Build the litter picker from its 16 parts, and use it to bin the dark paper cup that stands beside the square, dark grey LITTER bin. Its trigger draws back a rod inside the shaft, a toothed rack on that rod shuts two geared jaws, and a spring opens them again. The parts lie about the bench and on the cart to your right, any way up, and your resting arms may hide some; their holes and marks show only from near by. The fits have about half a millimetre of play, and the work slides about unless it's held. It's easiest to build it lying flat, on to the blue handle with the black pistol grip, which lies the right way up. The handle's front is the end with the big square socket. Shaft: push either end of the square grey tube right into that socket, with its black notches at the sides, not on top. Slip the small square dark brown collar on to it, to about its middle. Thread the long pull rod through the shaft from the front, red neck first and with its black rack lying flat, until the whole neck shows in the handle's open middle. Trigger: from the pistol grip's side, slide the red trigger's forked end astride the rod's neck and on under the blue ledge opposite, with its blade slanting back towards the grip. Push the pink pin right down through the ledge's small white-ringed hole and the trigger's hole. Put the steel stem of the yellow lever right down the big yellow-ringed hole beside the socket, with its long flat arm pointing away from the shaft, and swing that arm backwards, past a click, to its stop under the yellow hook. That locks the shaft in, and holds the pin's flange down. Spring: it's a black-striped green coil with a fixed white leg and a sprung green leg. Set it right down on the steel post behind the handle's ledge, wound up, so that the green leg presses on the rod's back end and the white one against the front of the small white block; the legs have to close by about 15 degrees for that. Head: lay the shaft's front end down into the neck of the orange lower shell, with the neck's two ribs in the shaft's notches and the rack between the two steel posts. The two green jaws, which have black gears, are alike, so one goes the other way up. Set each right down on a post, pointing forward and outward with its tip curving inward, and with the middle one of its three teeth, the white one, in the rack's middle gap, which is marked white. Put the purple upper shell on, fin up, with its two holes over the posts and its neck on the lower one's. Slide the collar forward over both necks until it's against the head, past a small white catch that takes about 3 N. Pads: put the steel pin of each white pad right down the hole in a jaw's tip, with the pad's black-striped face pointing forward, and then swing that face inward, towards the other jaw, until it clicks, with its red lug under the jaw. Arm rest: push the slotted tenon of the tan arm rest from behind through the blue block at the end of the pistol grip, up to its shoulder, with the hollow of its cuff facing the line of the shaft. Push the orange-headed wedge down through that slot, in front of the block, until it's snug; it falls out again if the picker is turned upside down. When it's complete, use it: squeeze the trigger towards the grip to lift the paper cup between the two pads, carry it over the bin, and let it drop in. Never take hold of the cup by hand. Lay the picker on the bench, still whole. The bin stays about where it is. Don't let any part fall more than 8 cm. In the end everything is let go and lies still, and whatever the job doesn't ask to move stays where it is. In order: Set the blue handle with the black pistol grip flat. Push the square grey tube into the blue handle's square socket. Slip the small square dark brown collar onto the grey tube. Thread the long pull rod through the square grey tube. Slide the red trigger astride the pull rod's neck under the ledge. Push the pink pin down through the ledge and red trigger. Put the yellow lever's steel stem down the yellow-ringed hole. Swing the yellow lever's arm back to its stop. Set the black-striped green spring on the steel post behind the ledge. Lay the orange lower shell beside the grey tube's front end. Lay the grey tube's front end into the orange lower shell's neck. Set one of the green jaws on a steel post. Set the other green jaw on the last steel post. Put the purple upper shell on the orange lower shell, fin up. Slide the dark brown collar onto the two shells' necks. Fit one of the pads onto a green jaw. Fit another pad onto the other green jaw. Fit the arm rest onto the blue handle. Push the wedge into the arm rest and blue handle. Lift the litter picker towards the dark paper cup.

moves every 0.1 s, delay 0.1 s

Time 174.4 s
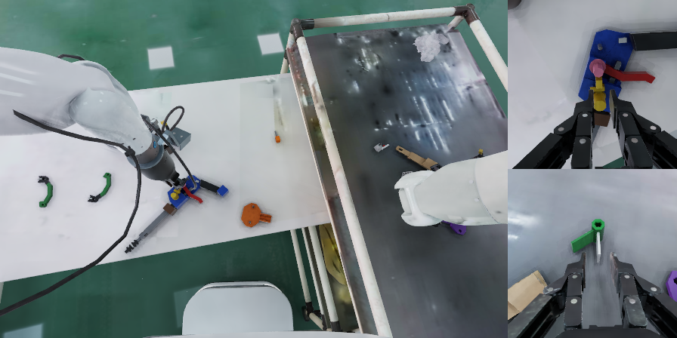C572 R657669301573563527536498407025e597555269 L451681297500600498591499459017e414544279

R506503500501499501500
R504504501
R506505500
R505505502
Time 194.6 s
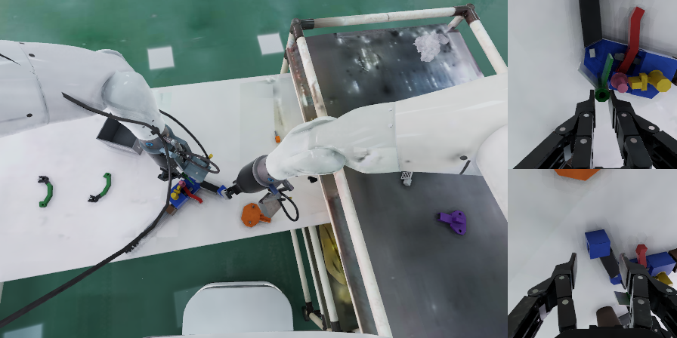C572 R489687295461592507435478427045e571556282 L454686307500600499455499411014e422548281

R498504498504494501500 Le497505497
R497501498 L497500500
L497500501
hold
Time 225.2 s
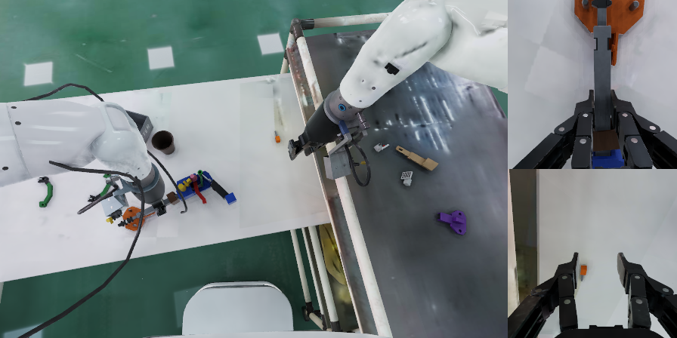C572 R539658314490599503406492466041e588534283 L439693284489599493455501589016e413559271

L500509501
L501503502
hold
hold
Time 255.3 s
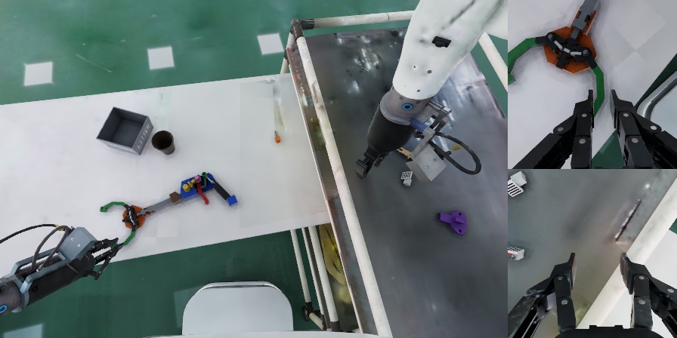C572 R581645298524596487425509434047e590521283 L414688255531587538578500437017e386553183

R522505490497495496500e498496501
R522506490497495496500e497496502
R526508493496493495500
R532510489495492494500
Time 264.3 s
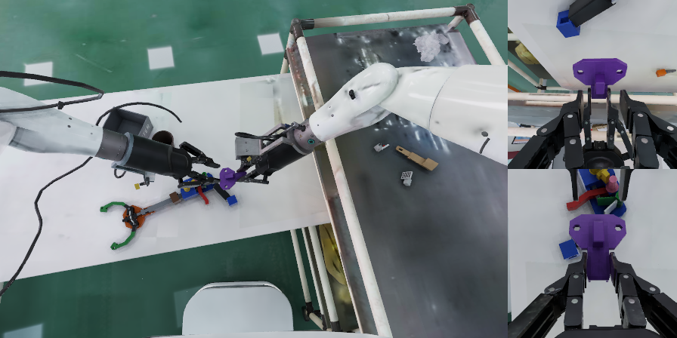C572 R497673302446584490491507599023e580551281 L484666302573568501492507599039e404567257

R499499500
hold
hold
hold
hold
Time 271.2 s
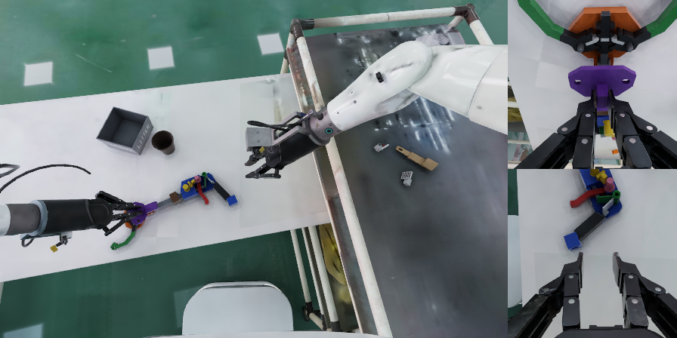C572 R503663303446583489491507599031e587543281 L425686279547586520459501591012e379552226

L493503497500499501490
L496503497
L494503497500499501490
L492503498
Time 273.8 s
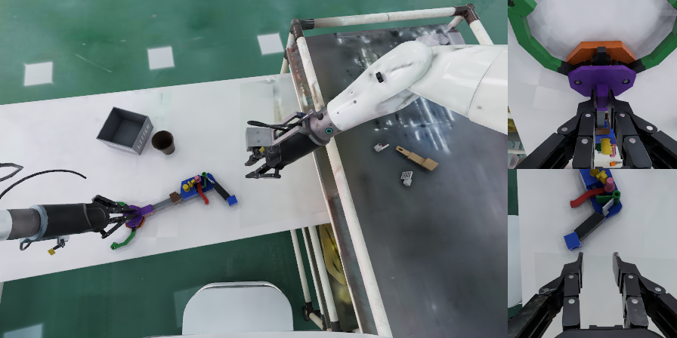C572 R503663303446583489491507599031e587543281 L420692277544587521458500591012e380555226

L500503500
L500503500
L500503500
L500500500
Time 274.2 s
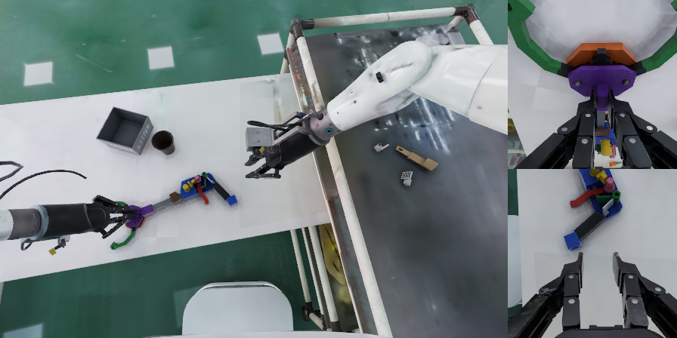C572 R503663303446583489491507599031e587543281 L421692277544587521458500591012e381556226

hold
hold
L499500498
L499500498
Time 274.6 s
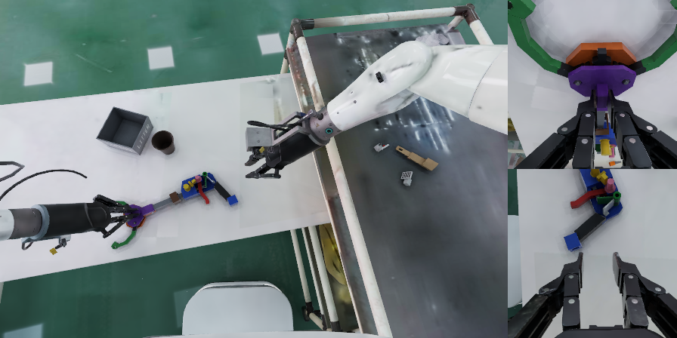C572 R503663303446583489491507599031e587543281 L421692278544587521458500591012e381556226

L499501499
hold
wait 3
L500500499500500500514
L500500499500500500510
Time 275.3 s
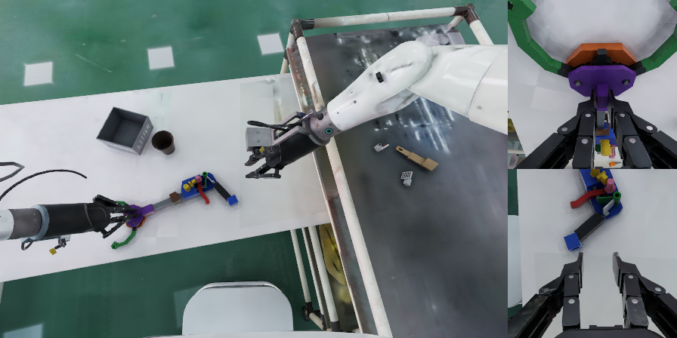C572 R503663303446583489491507599031e587543281 L421692278544587521458500591012e381556226

L500500499500500500508
hold
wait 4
R498503499503495499500 L497495500
R497505499506490499500 L495491499
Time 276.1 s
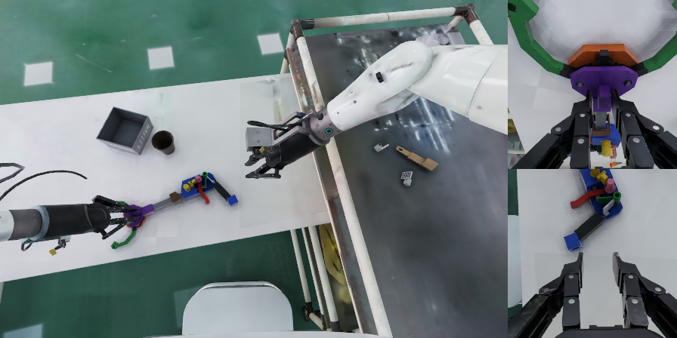C572 R503663303446584489490507599031e586543282 L421692277544587521458500591021e380556225

R492509498513479498500 L492484498500502499500
R489513498518471497500 L492478496501505499500
R486515496521466497505 L497480501503516499500
R485515497522464497505 L504484503505526499500
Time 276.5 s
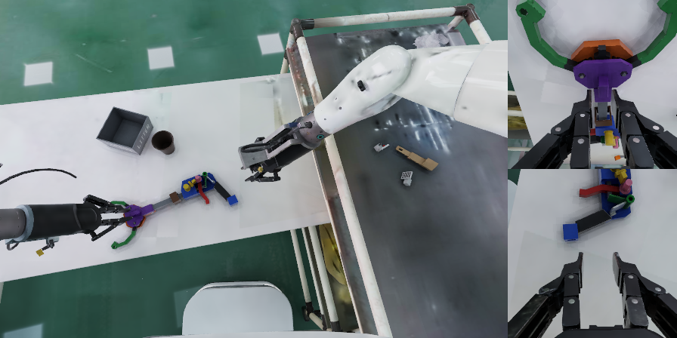C572 R501668301452587490459488591031e582544283 L418686275546587518465499594021e379553226

R486515496522464498507 L514491507508534498500
R485514497522465499500e490509501 L520495505509540498500
R486515497521466500500e493511499 L523496506509541499529
R486515495521466500500 L524495508511541500529
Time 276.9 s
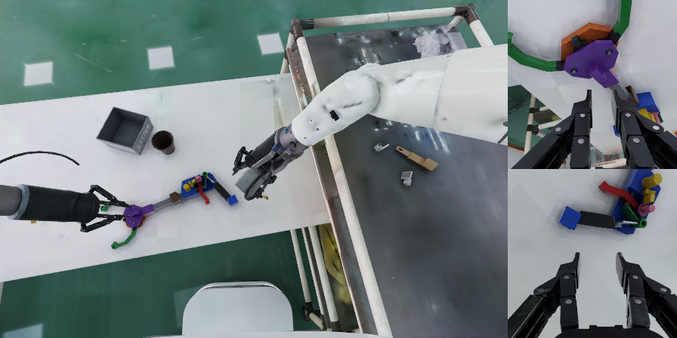C572 R497674300459591496421467552038e577545285 L421683278552585504516486598024e386557241

R487515495521467500500 L521497507512541501521
R485514495521465501500 L519498506512542502506
R485514495521466501500e500518493 L520500507512542502500
R486515494521467502500e503522490 L519501507513543501500
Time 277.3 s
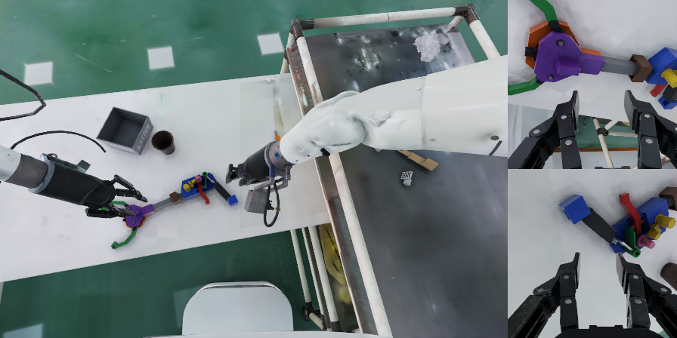C572 R492680299459591503409459498038e575548284 L428682281547587489568472567049e396558257

R487515493521467502500 L518503508512542500500
R490516493522468502500 L517504508511542500500
R488514493522470502500 L519504507511542501500
R491515492521473501500 L518504507511542501500
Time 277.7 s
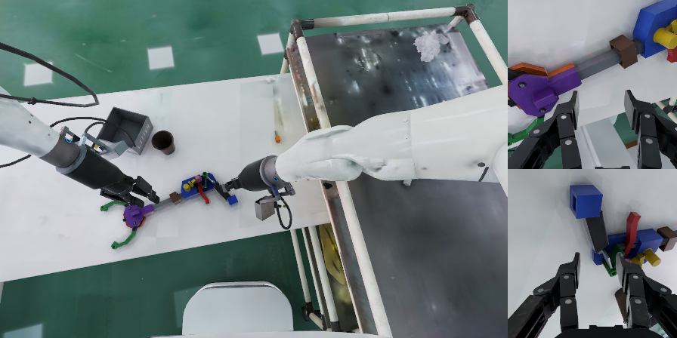C572 R487685298453588511424466445038e576557280 L435683284536591478593465510049e404557266

R493511494516481501500 L517504508513541502500
R496508494511488500500 L516504509514540504500
R498504497505495500500 L515504508515540505500
R499502498 L513504510516539507500
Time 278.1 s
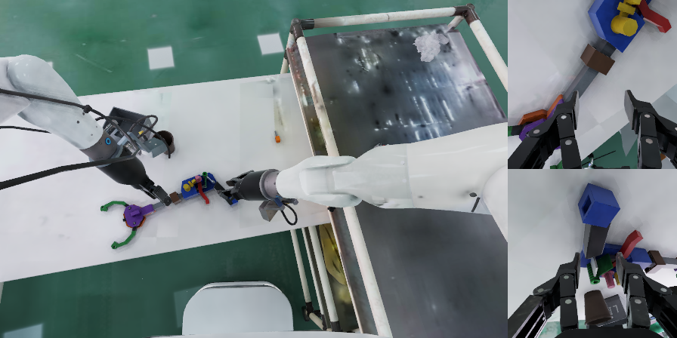C572 R485689297449584517440479423038e579565274 L443685287520596479583472451049e406554269

L514505510515536507500
L514507510515534507500
L511507507511525505500e510508502
Re502503496 L509505504507517504500e508509500
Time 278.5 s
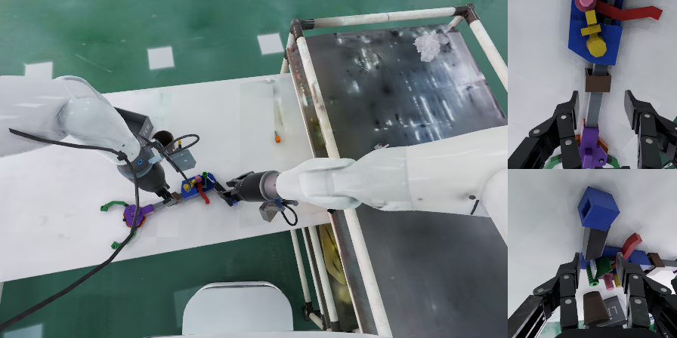C572 R485689296449584517440480422038e580566273 L448687290503600494552493415049e408553271

Re502503496 L502502503503507503500
R502501499 L502501501501503501500
R502501500
hold
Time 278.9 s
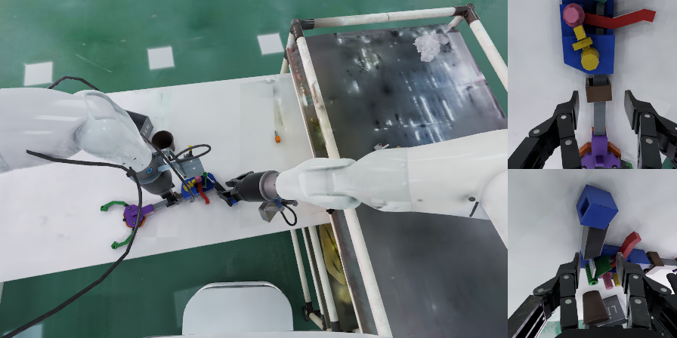C572 R485689296449584517440479423038e580566272 L449688291500600498543498410049e410555271

hold
hold
hold
L499504500501497500500
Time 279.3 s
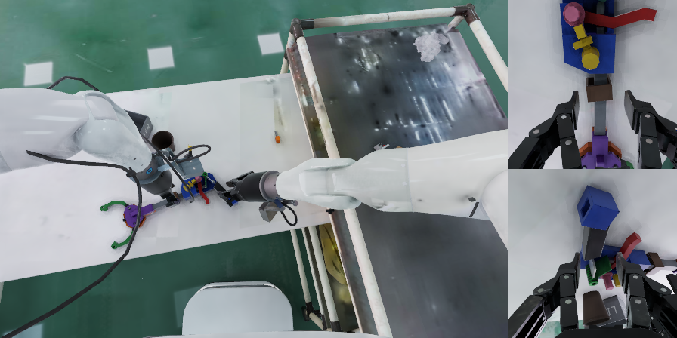C572 R485689296449584517440480422038e580566272 L449688291500600498542498409049e410555271

L497508499501495500500
L498513498501495500500
L497515500501495500500
L499511501501497499500
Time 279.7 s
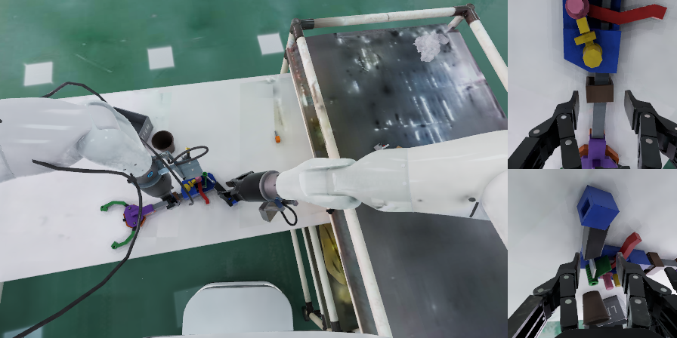C572 R485689296449584517440480422038e580566272 L448692290499600499548500412049e410557270

L501509501
L500509502
L500508502
L503507502
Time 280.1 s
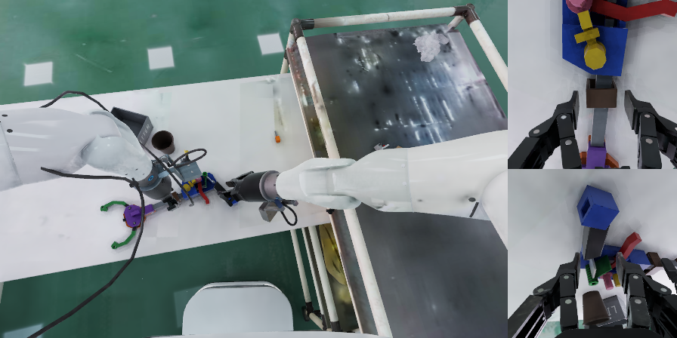C572 R485689296449584517441480422038e580566272 L447696290500600500550500413049e411560268

L502505501
L502505501
L501506501
L502505501
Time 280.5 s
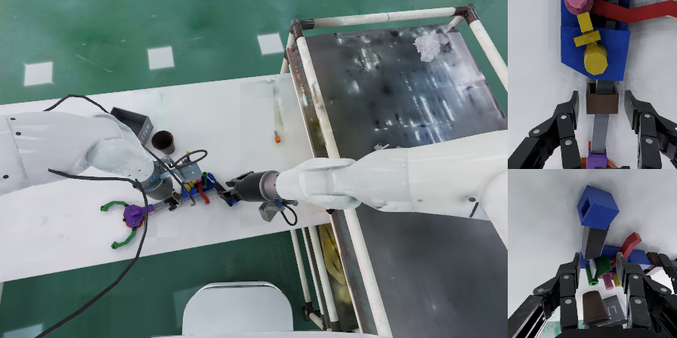C572 R485689296449584517441480422038e580566272 L447698290500600500550500413049e412561268

L501503501500500500460
L501501501500500500460
L501500500500500500461
L502500500500500500469
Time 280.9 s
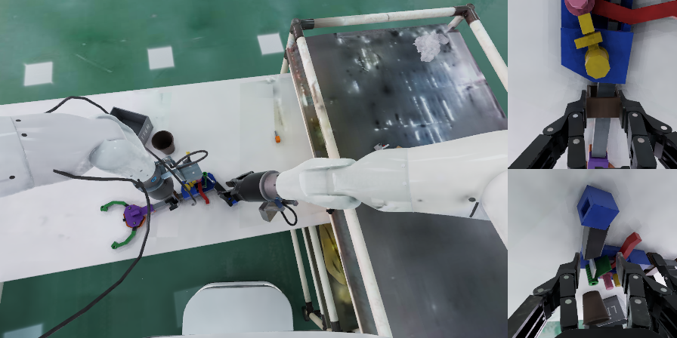C572 R485689296449584517441480422038e580566272 L447699290500600500550500413031e412562268

L502500500500500500469
L501500500500500500469
hold
hold
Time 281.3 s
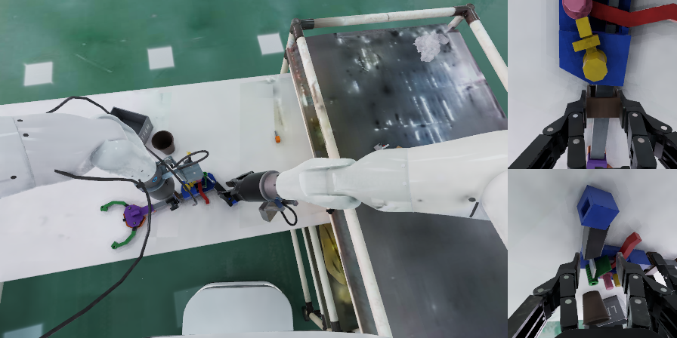C572 R485689296449584517441480422038e580566272 L448699290500600500550500413031e412562268

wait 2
L497500499500502500490
L495500498500505500490
L488500495500506500490
L483500492500506500490
L481500492500503500490
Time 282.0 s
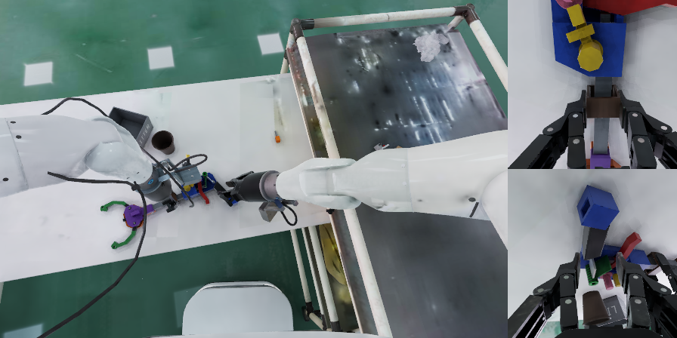C572 R485689296449584517441480422038e580566272 L445699289500600500544500410031e410561267

L486500493
L489500495
L491500495
L493500496
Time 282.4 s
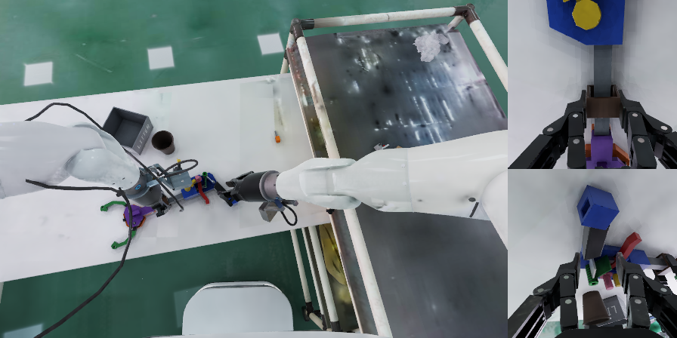C572 R485689296449584517441480422038e580566272 L439699286500600500542500409031e406560265

L494500497
L494500497
L493500497
L493500497
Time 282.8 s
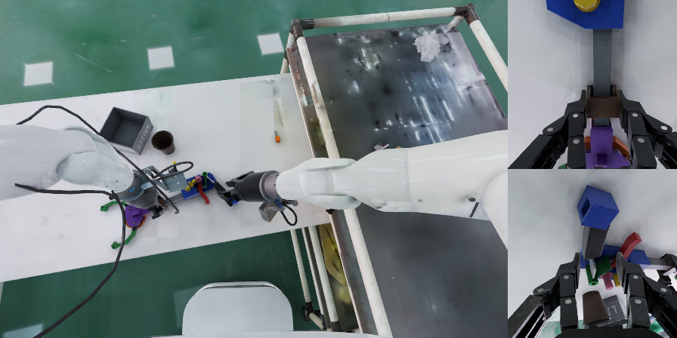C572 R485689296449584517441480422038e580566272 L437699285500600500542500409031e403559263

L497500498
hold
hold
hold
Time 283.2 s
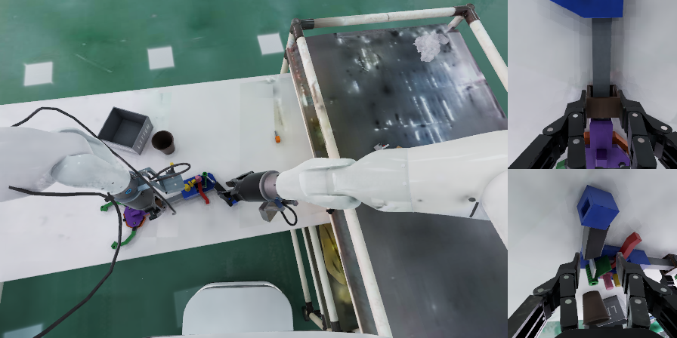C572 R485689296449584517441480422038e580566272 L435699284500600500542500409031e402559262

hold
hold
hold
L500500500500500500514
L500500500500500500505
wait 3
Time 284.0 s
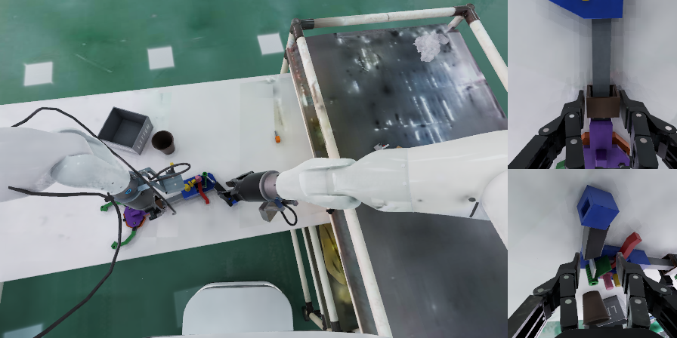C572 R485689296449584517441480422038e580566272 L436699284500600500542500409036e402559262

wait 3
L501500500
hold
L501500500500500500464
L501500500500500500464
L501500500500500500469
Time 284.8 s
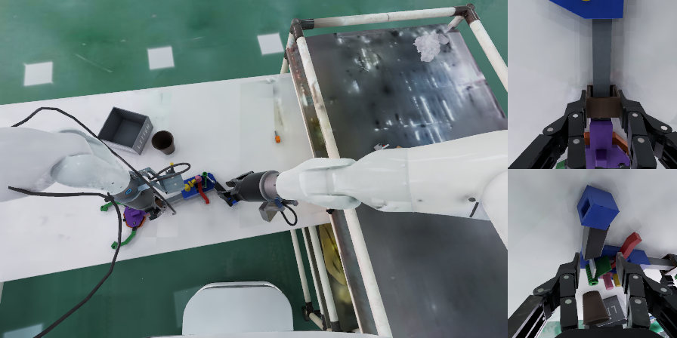C572 R485689296449584517441480422038e580567272 L436699284500600500542500409031e402559262

L501500500500500500469
L501500500500500500469
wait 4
R499503500501501499500
R497507501502502498500
R494511499503503497500
R492513499504503497500
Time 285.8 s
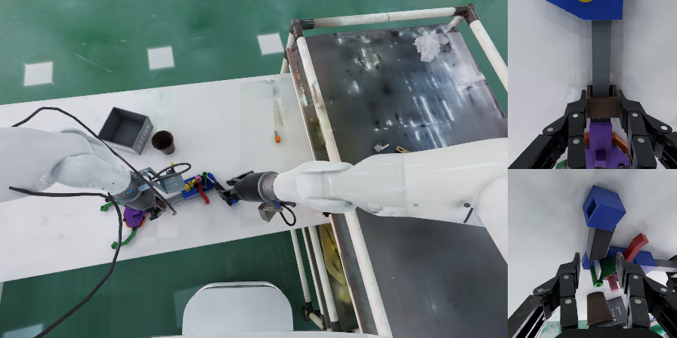C572 R485691298451585521438483423038e579570270 L436699284500600500542500409031e402559262

R492510497503502498500
R494509497502501499500
R495507500502502499500
R495507501
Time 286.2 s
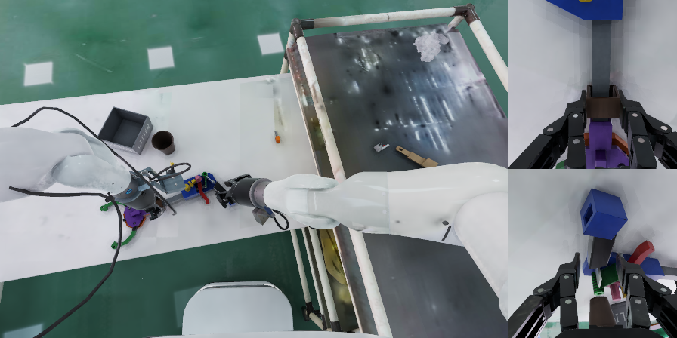C572 R483695298454585526435488425038e576576265 L436699284500600500542500409031e402559262

R494506500501501499500
R495503501e494511489
R494503499502501499500e494513486
R497507498501503499500
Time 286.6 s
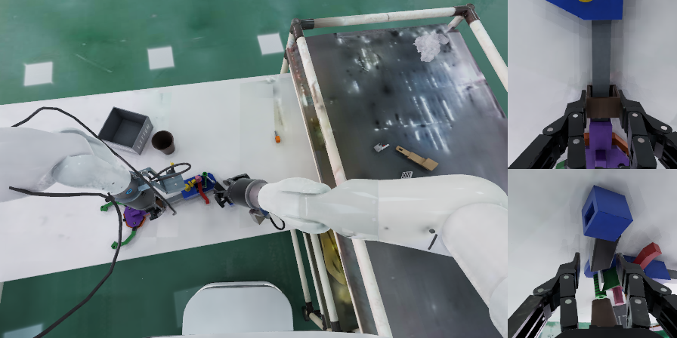C572 R482696300456585529434491425038e574580261 L436699284500600500542500409031e402559262

R496506497
R496501500500500500476
R498499500500500500476
R499499500500500500483e500503496
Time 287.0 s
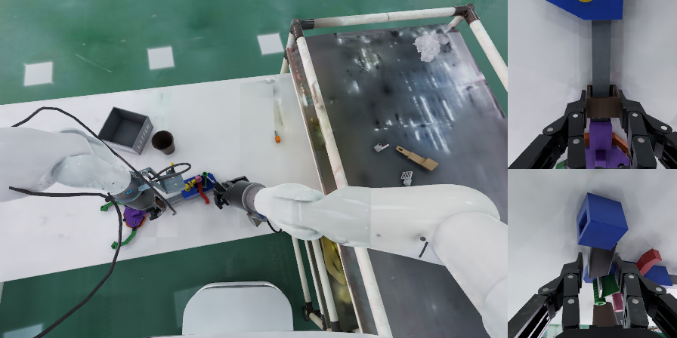C572 R481698299457585530433492427028e572582259 L436699284500600500542500409031e402559262

R499500500500500500491e500503496
R499500499500500500491
R499500499500500500492
hold
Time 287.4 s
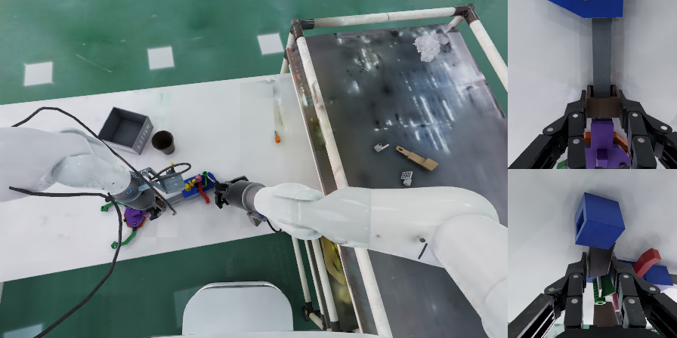C572 R481698299458585530433493427024e572583258 L436699284500600500542500409031e402559262

hold
hold
hold
L498500499
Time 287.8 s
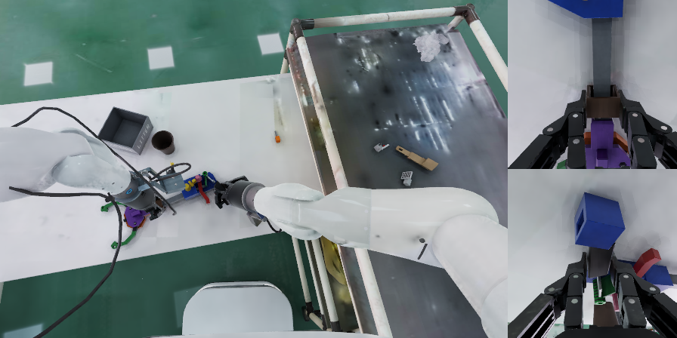C572 R481698299458585530433493427024e572583258 L436699284500600500542500409031e402559262

L496501498500499500490
L494501498
L492500498
L491500497
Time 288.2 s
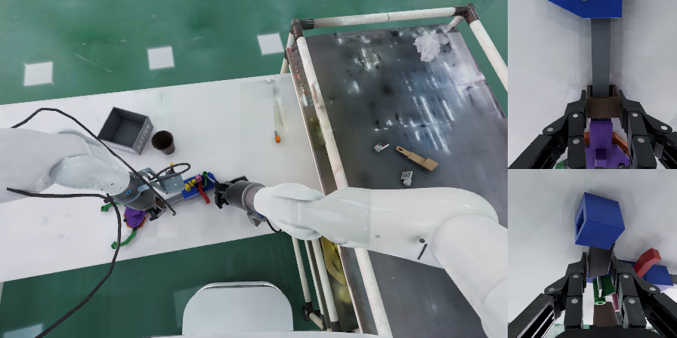C572 R481698299458585530433493427024e572583258 L436699284500600500543500410031e402559262

L492501497
L494501498
L494500498
L491500496
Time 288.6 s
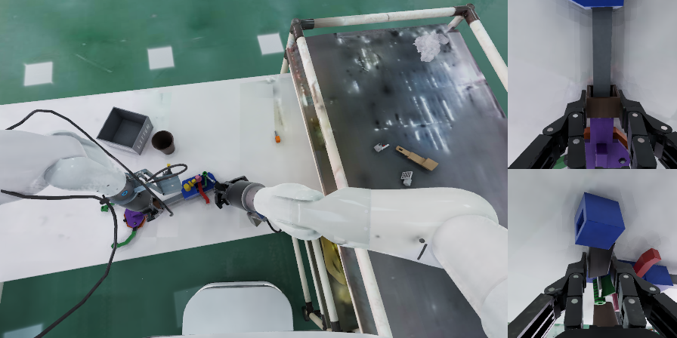C572 R481698299458585530433493427024e572583258 L434699283500600500543500410031e400559261

L490501495
L491501496
L491500496
L489500495
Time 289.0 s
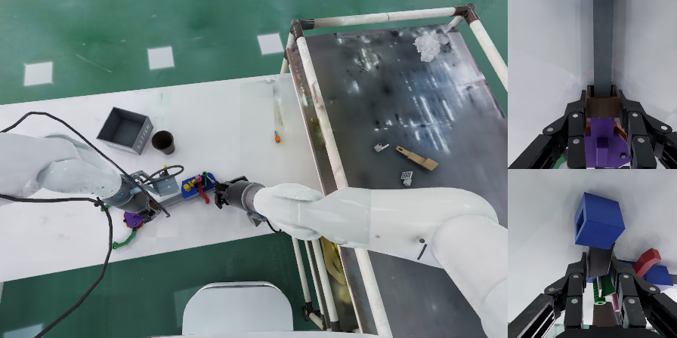C572 R481698299458585530433493426024e572583258 L432699282500600500543500410031e399558260

L489501495
L489501495
L488501495
L489501495
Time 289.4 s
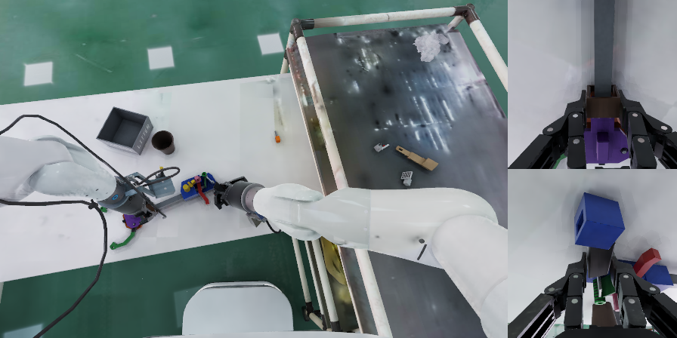C572 R481698299457585530433492426024e572583258 L430699281500600500543500410031e397558258

L489501495
L488501495
L488501495
L489501495
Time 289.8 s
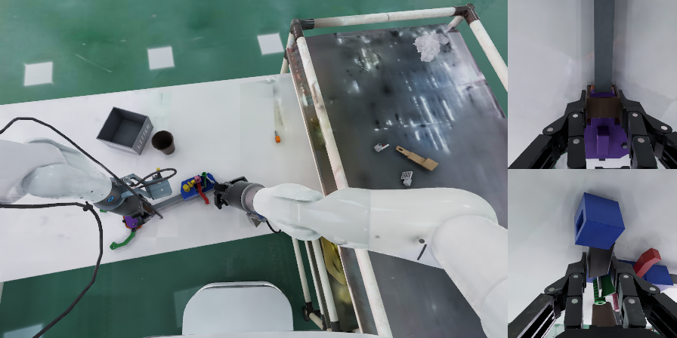C572 R481698299457585530433492426024e572583258 L428699280501600500543500410031e396557257

L489501495
L491501496
L492501496
L493501497
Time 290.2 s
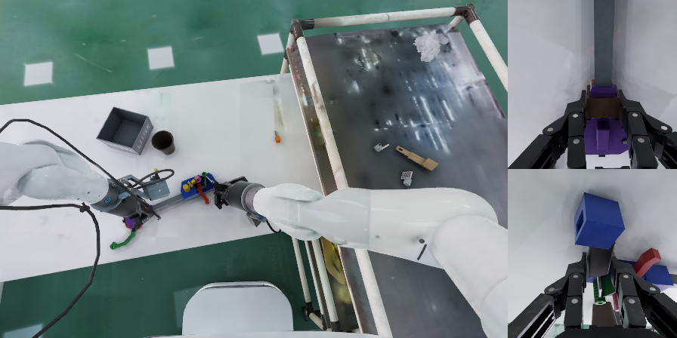C572 R481698299457585530433492426024e572583258 L427699280501600500543500410031e395557257

L493501497
L493501497
L493501497
L494500497
L494500497
L494501497
L496501498
L496500498
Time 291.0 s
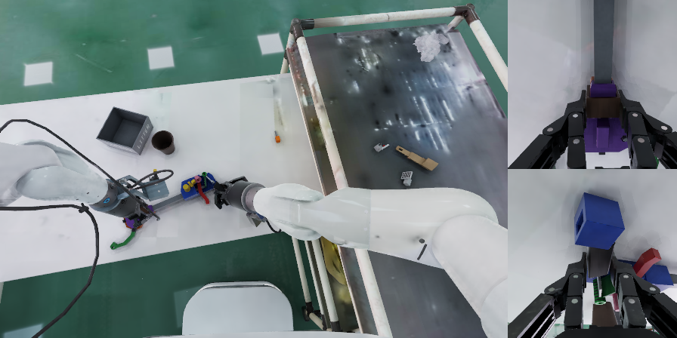C572 R481698299457585530433493426024e572583258 L426699279500600500543500410031e395557256

L496500498
L496499498
L496498498499501500490
L494498497
L491499497
L491500497
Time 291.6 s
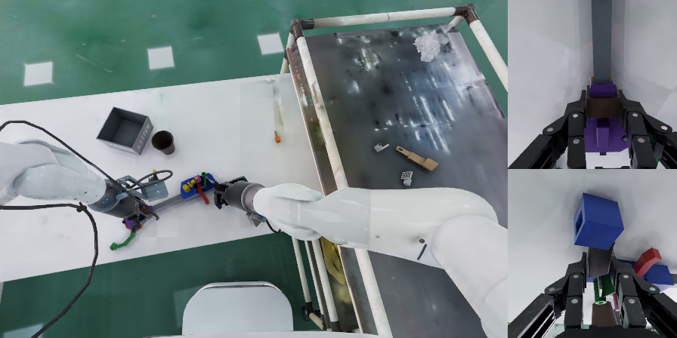C572 R480698299457585530433492426023e572583258 L426699279501600500542499409031e394556256

L491500497
R502501501 L491500497
R502501501 L491500498
R503501501 L492500498
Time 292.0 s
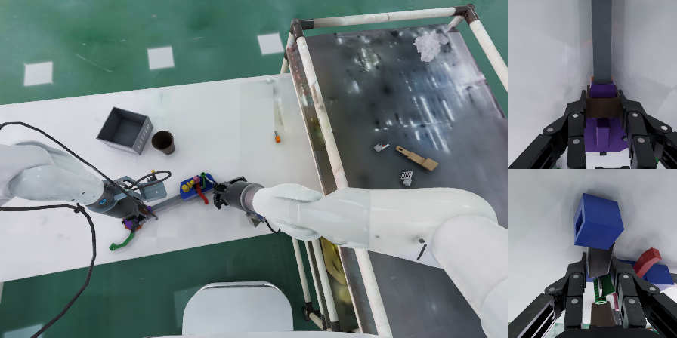C572 R480698299457585530433492426023e572583258 L425699278502600500542499409031e394556256

R503501501 L492500498
R503501501 L492500498
R503501501 L492500498
R503501501 L492500498
R503501501 L492500499
R503501502 L495500500
R503501502 L498500501
R503501501 L500500502
R503501501
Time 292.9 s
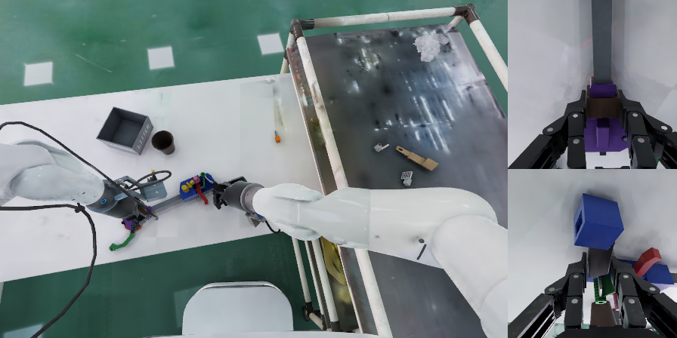C572 R480698299457585530433492426023e571583258 L426699278501600499542499409031e394556256

R502501501 L499500502
L498500501
L498499501
L498499501
L498499501
L498500501
L498500501
hold
L499500499
L499501497
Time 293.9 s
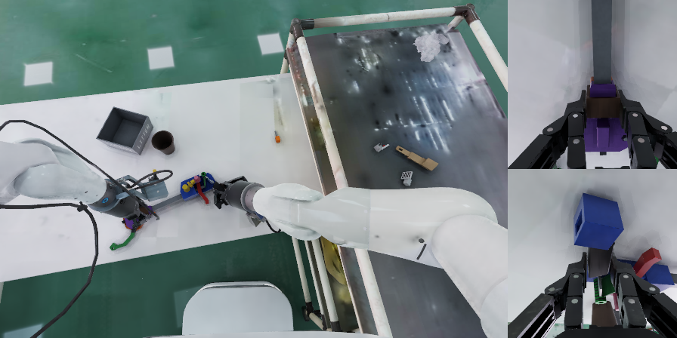C572 R480698299457585530433492426023e571583258 L426699279501600499542499409031e395556257

L496501496500501501490
L494501495
L493500494
L492500494
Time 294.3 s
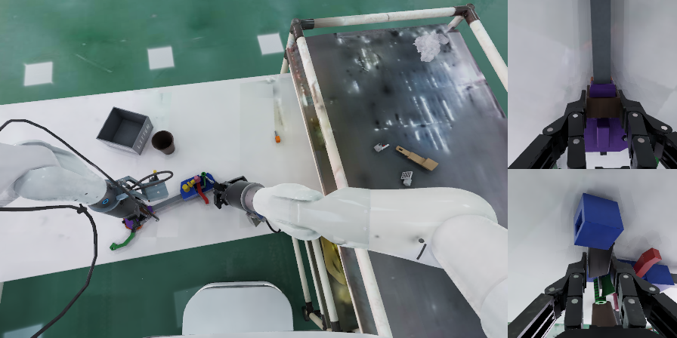C572 R480698299457585530433492426023e571583258 L426699279501600500542500409031e394556256

L492501494
R502500501 L492501495
R502500501 L492501495
R502501501 L492501495
